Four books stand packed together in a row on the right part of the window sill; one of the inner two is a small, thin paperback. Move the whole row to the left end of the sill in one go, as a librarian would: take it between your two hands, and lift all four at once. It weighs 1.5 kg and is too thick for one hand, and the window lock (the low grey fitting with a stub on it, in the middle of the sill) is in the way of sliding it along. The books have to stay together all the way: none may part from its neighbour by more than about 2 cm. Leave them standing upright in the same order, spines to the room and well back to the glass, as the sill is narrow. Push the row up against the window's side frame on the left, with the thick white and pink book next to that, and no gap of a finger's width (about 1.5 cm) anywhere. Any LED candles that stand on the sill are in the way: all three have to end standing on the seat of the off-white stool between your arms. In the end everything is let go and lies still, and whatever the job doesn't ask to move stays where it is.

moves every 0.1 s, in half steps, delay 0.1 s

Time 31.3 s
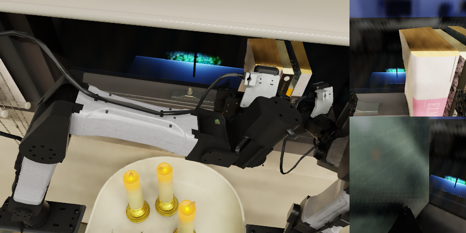C549 R583633380461518590592509538000 L545598359522509597597502477093

R526508479492484485500
R525502475494490485500
R513508472494496487500
R507514475495502489500
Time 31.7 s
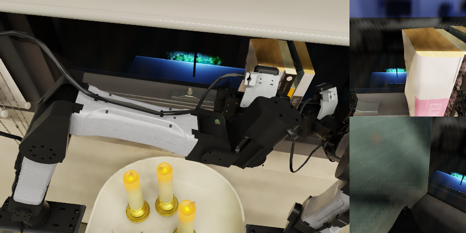C549 R585635377455523586589507544000 L545598359522509597597502477093

R500516484495506491500
R495518491497508490500
R485518494497506494500
R482512498498502496500
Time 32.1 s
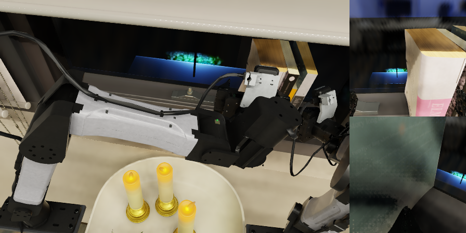C549 R583636374455525586589507545000 L545598359522509597597502477093

R476502499502498498500
R463500496502492500500
R455498495502490500500
R449498496502488502500
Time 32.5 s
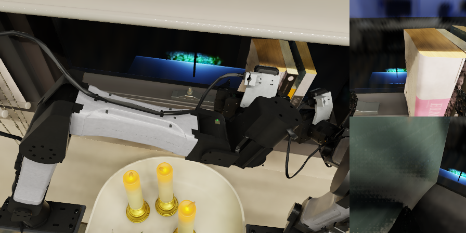C549 R582637375457526586590506544000 L545598359522509597597502477093

R447498494502488502500
R447498494502490502500
R449498494502488500500
R453498494504488500500
